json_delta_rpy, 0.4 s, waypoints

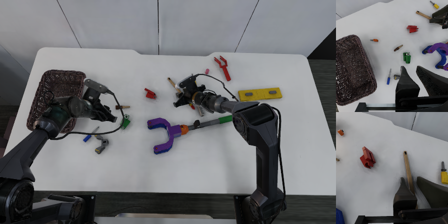R 488 -77 19, 58 42 -70, 58 -82 -1, 35. L 326 229 173, 38 -18 -91, -43 -90 0, 33. Camera -9 15 903, 41 -3 -91, -1 -100 3

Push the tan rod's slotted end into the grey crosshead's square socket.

{"right": {"grip": 0.00}, "left": {"position": {"x": 0.0, "y": 0.0, "z": 0.1}}}
